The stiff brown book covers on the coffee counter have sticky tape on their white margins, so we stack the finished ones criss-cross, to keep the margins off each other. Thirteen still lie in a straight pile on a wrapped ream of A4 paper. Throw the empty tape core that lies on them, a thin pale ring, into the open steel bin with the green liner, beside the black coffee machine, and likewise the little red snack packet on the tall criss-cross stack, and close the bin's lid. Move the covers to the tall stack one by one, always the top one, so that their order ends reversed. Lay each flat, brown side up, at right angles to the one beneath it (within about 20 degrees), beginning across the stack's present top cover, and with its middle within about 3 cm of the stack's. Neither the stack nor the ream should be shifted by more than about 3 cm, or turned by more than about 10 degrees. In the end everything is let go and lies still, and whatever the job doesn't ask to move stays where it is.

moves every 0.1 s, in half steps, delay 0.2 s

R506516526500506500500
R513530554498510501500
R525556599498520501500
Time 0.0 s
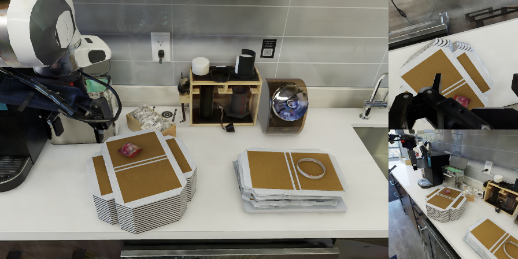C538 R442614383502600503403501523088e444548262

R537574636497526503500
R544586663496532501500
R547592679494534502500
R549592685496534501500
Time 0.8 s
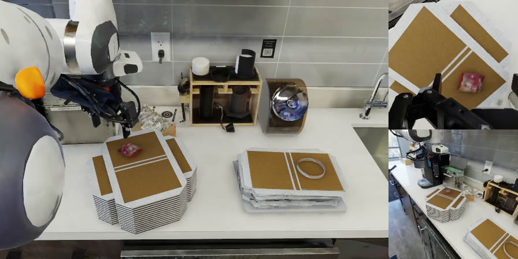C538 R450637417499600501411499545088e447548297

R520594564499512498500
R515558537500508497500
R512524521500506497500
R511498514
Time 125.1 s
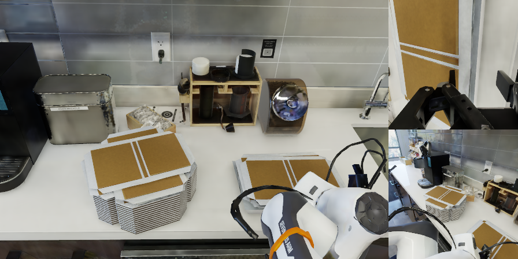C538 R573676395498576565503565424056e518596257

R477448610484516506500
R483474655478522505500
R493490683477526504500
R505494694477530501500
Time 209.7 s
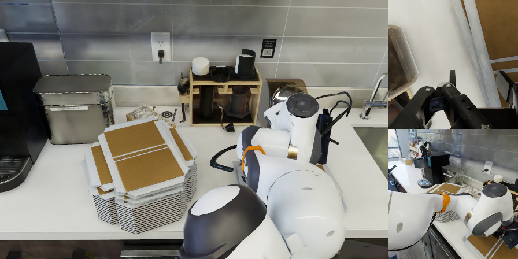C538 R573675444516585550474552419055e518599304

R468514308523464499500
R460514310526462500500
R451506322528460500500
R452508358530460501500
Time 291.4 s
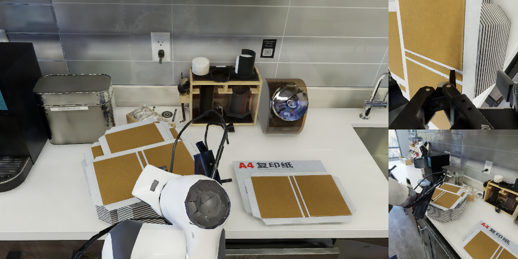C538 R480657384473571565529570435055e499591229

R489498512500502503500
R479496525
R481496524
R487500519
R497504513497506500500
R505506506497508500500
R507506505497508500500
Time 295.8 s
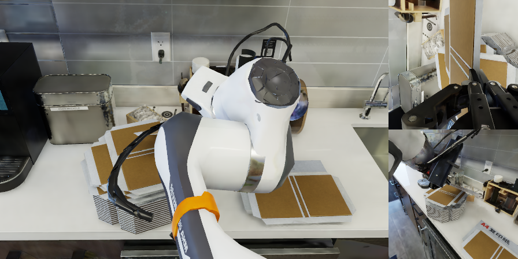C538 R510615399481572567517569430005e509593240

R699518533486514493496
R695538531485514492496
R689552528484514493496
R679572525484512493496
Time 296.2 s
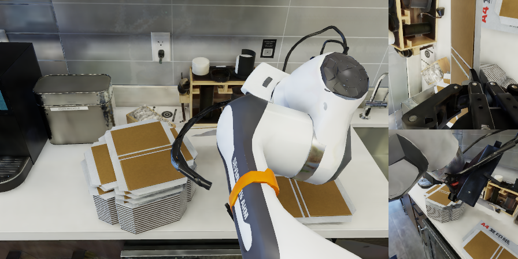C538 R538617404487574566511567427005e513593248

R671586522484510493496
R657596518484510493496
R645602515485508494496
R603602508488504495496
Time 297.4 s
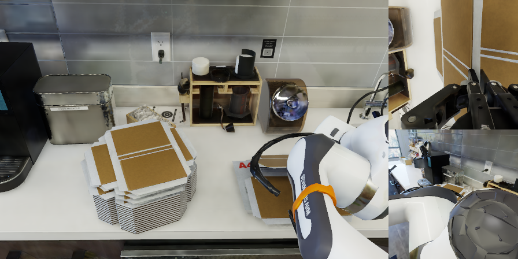C538 R580653404498579561503561421007e521601262

R488594451503496500492
R487588456
R487586459500494500491
R488582463497494500491
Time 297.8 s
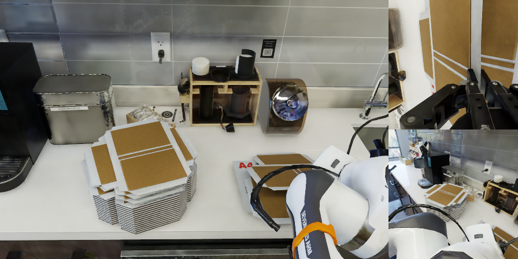C538 R581664398498576565502565424010e521607255

R489572471e497512484
R487570472496494501491e498506491
R487570475494494502491
R485568476493496504490
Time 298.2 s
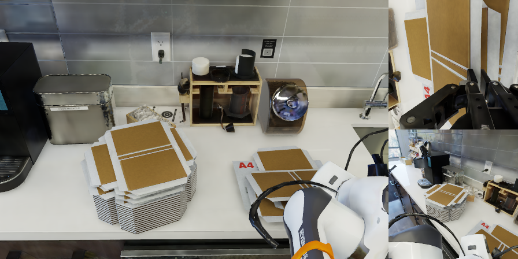C538 R581670396498575566503566425010e521610252

R485564479493496504490
R485556482494494502490
R486548483493494501490
R484544484493494501490
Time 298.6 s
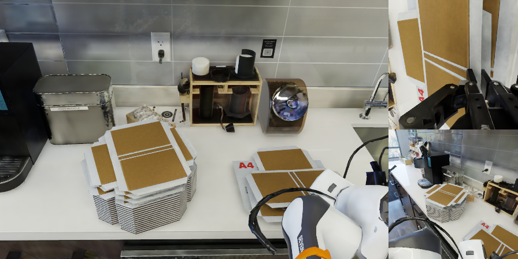C538 R581674395498575566503566425011e521611252

R484542484493494501490
R484540484493494501490
R484540484493494501490
R486536486494496502490
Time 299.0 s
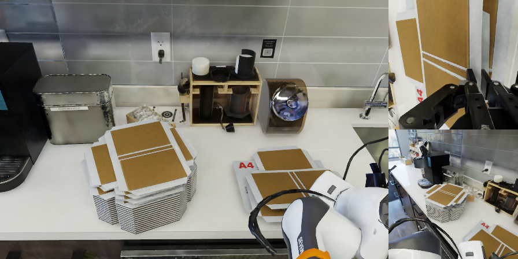C538 R581675394498575566503566425012e521612252

R487526487494496502490
R491512492
R495502497
R497496497
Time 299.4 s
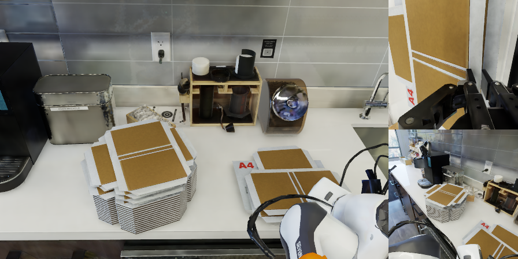C538 R580680393497576565504565424014e522612252

R499492498
R499492498
R500492500
R500492500
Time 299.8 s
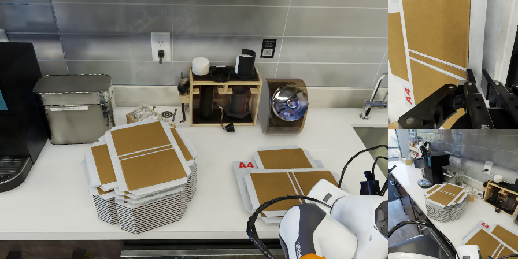C538 R580681392496577564504564424014e522612252

R500492500
R501492502
R501494502
R501496502
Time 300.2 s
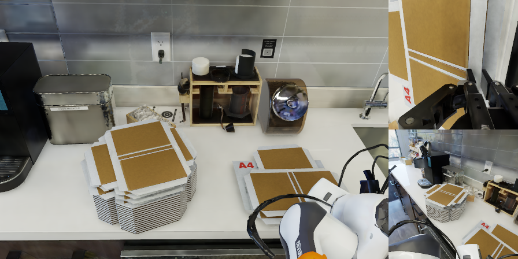C538 R579681392496577563505564423013e521611252

R503496503
R503496503
R502470506
R502442512
R502404527
R505376540500502500489
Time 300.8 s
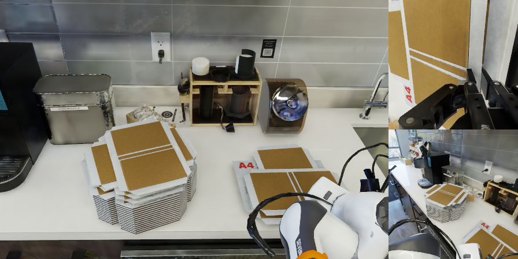C538 R579679393495577564505564423013e521610252

R504356561499504498490
R505348581499504498492
R492338574496504498494
R483332558496506498500e479410556
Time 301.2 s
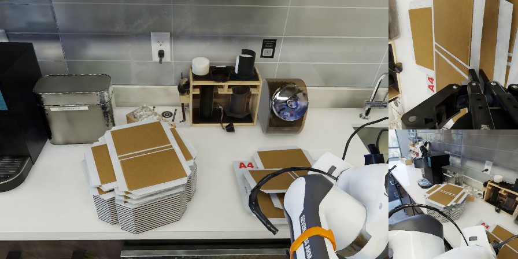C538 R577662399494576565505565424005e521605255

R472326536493506498500e467402538
R469322516493508498500
R445330506493508498500
R422342503495508497498
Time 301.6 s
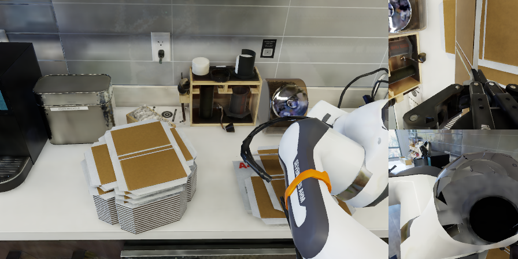C538 R570638409493577563507564423002e519594262

R384384498497508497498
R353422492497508497498
R329462485499508498498
R320482483502508499498
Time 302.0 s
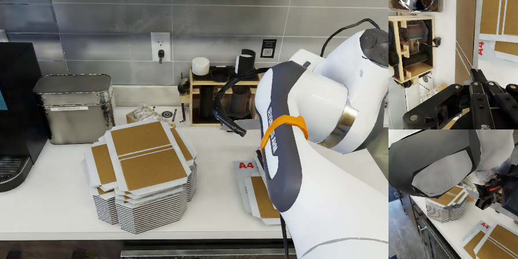C538 R553616412493579561508561421002e512582263

R317486486506508498498
R316484488509508498498
R317478493510508497498
R320472496512508495498
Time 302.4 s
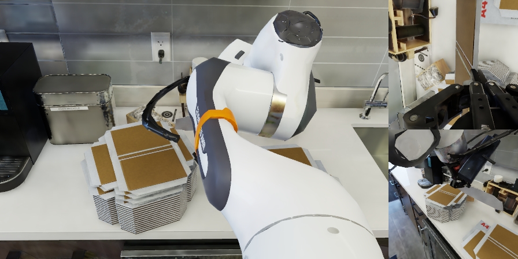C538 R522615411492582557508558419002e504574257

R322466495513506497498
R324462495515504496498
R329460491517504496498
R332456489519502497498
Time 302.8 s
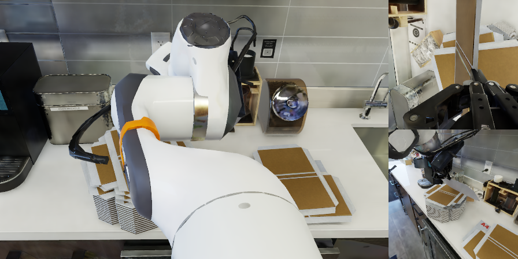C538 R490617409491583555509556418002e498569254

R335456483520502496498
R336452480522500498498
R337452476523498496498e489500483
R338450473524496498499e495502488
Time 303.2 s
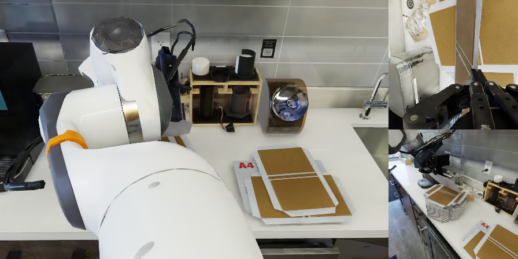C538 R460619405490583554510555417002e492565254

R338448471524494501499
R333444467527494504498
R333442467527492504499
R330442467527492504498e509498524
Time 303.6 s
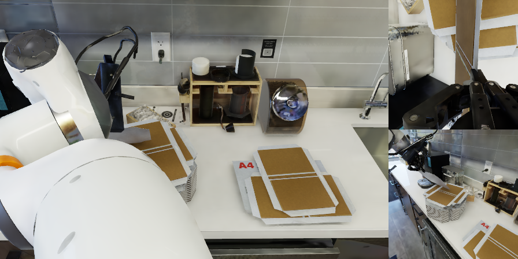C538 R434621398490583555514556418002e490563255

R327444470525492505499e512494542
R321442469525490508498
R328456471523490509499
R339468475522492508499e481474565
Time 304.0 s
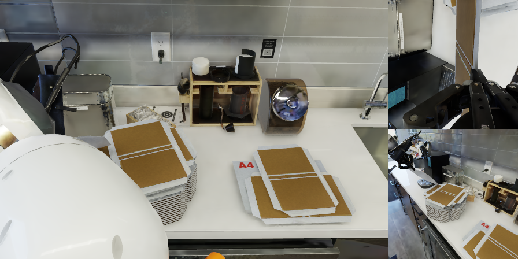C538 R408623390488581557518558421002e488560259

R381500492522494508499e481478562
R416526505520494509499
R454542517519496510499
R481548524517496512499e484488531
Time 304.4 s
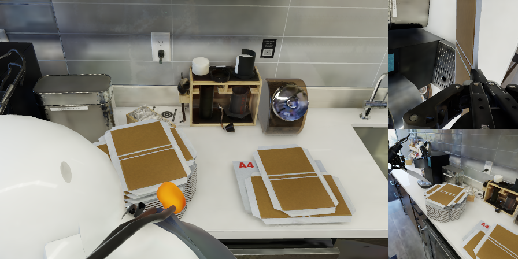C538 R388629383487580559521560423002e485556269

R489548525516496513499e484490531
R491548523514494514498
R485544520514494514498
R481544521513494513499
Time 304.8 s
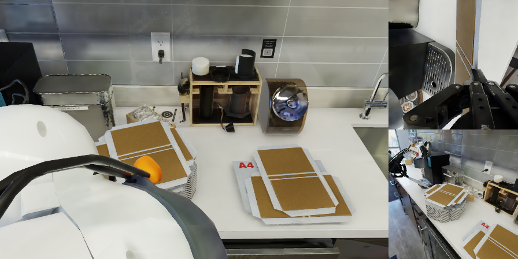C538 R388645383488579560522561424002e480553275

R482538522513494513498
R484534524510494512498e449484539
R483528511510494512499e467490532
R483522498510492512498
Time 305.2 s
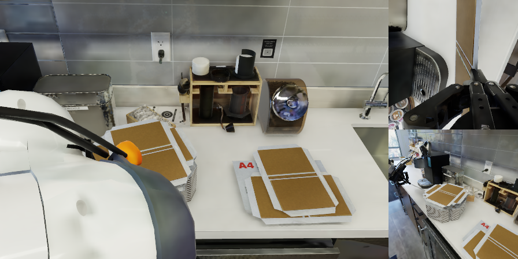C538 R391659383488578561521563425002e473550280

R480526483509492511498
R479534471508492509498
R479542465505492509498
R479546463504492507497
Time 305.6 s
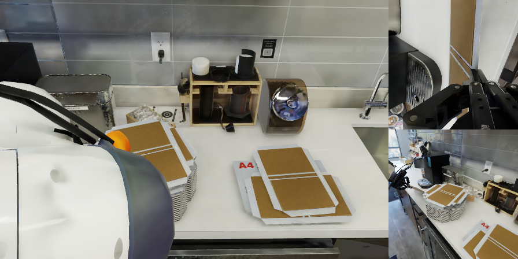C538 R393667382487576564519565426003e469549284

R477544469504492507497
R477540475504492507496
R475536482504492507495
R474534485502492506495
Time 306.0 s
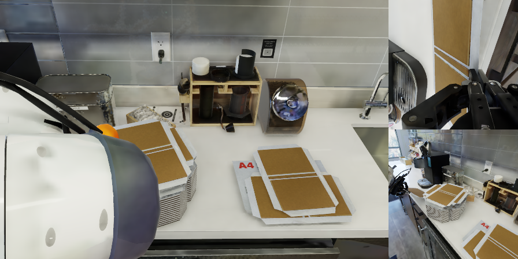C538 R394677376487576564519565427005e466549288

R473530489502492506495
R472528492502492506495
R472522495502492506494
R470520499502492506494e461500525
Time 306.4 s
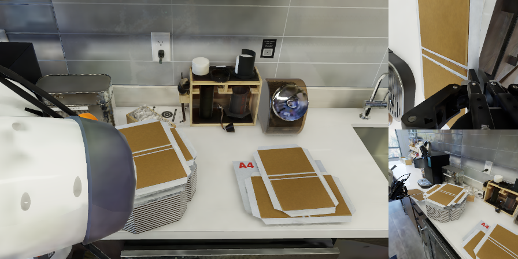C538 R395684373487576564519565427006e460548293

R468514503504490507494
R467510504504490507494
R467506507504490507494
R465506505501492507494
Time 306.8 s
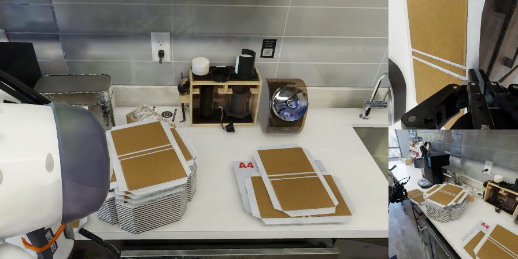C538 R396690372487575564519566427007e455548296

R464498507501492507494
R464492507501492507493
R464486507501490507493
R464482507502490509493
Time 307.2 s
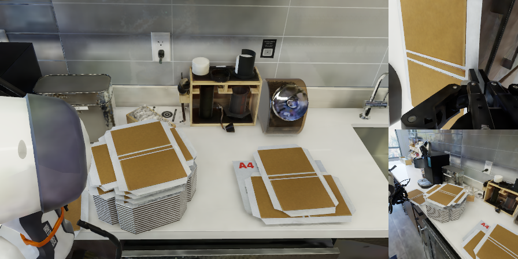C538 R396693372487575565519566427007e450548298

R464482507500490510494
R464480507500492510494
R465482505499492508494
R471484503499494506494
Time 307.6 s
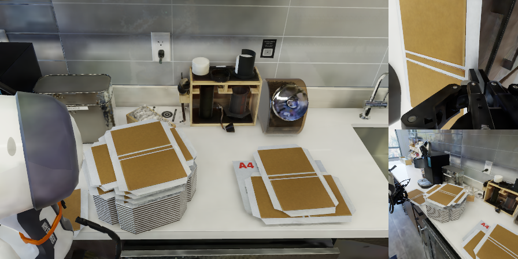C538 R395693372486575565520566428007e448548298

R480490501499496506495
R489494499
R496496498
hold
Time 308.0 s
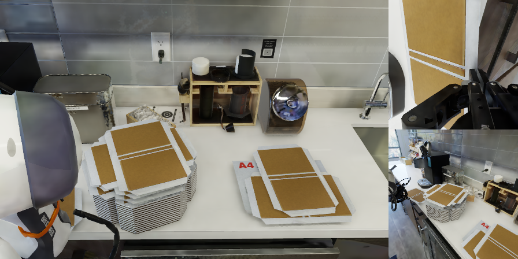C538 R392692373483574564520567428005e448548298

hold
hold
hold
hold
R504502499
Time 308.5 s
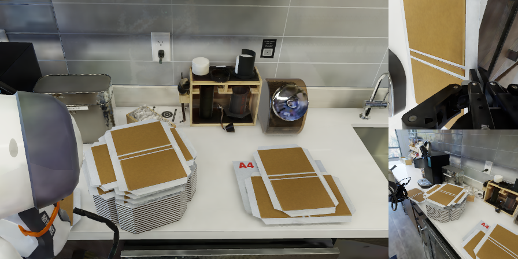C538 R391691373482574564520567428005e448548298

R504502499
R504502499
R504500499500500500540
R504500499500500500540
R506490492502500499540
R507480486502500499538
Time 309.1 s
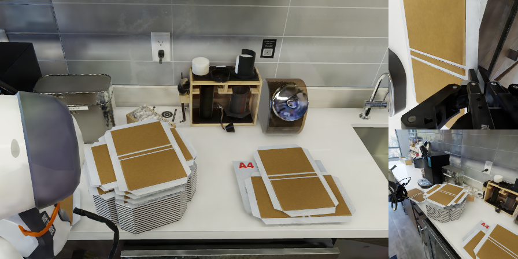C538 R391691373481574564520567428012e449548298

R506456485502500499529
R505432488502502499519
R504410499504500499509
R504396507
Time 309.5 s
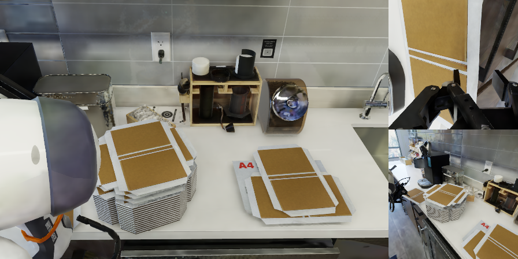C538 R391689371482575563520566427051e454548296

R502390522507498499500
R500390531507496499500
R498394538507496499500
R496398542506494498500
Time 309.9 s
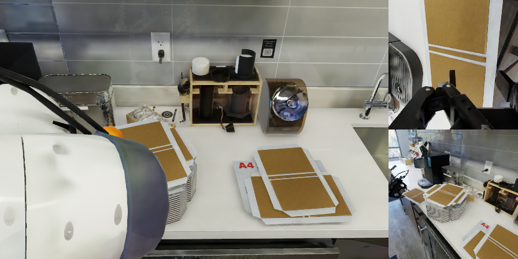C538 R391675373481574565519567428055e469550287

R504400551503494497500
R508398563502494496500e539516465
R528402578499494496500e538518474
R543406586496492495500
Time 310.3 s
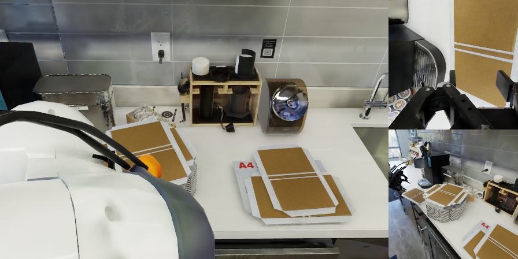C538 R391660379480572566519569430055e478552279

R570420598493492495500
R588430603489490493500
R599440607488490495500
R602444608486490493500
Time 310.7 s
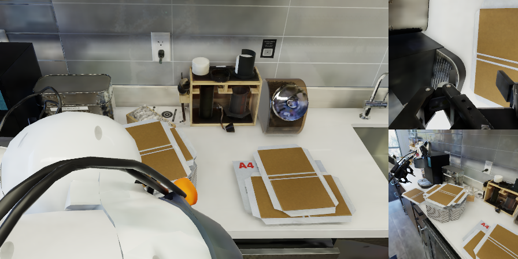C538 R398646392480573565521568430055e484555276

R599456610485490492500e561540548
R592464614482490491500e555540566
R585478622484490493500
R580488628484490493500
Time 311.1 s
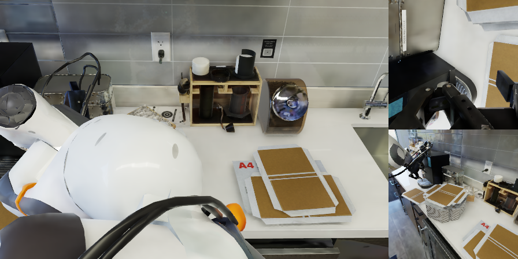C538 R416637408480577561523564427055e492560278

R575504635484490493500
R569514640485492492500
R563522645485492492500
R563526648487494490500
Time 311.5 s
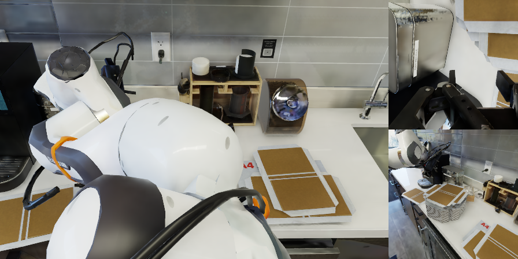C538 R431635427479580556526560424055e498565289

R561526649487494490500
R561524649488494492500
R554530637486492493500
R547538625486492496500
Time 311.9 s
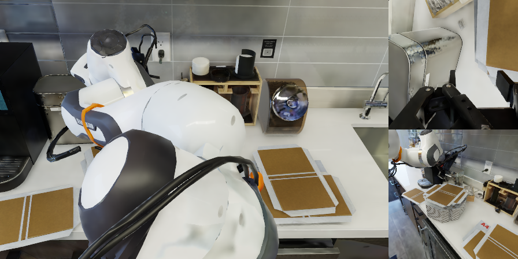C538 R443639448481583552528555422055e498570305

R526552590489492499500
R506562560490492500500
R491564530493492501500
R486560514494492499500
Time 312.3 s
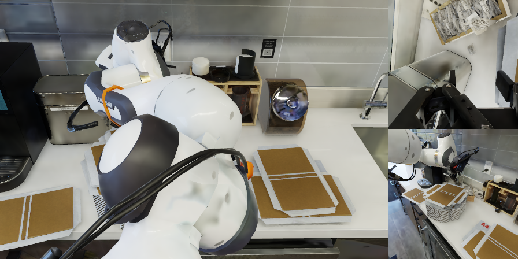C538 R452645465483585550529552420055e497578319

R485546507496494498500
R485536504497494497500e486502517
R485522504499494496500e483496514
R485512504499494496500
